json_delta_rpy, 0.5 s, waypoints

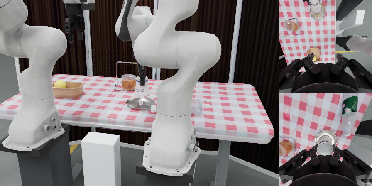R 389 -39 123, 0 -1 -100, -94 -35 1, 57. L 321 249 310, -4 0 -100, -100 -1 4, 85. Camera -840 -367 518, 91 25 -34, 27 -96 0

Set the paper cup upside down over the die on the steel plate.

{"right": {"position": {"x": -7.8, "y": 1.7, "z": -49.9}, "rotation": {"roll": 0.4, "pitch": 0.1, "yaw": -0.3}}}
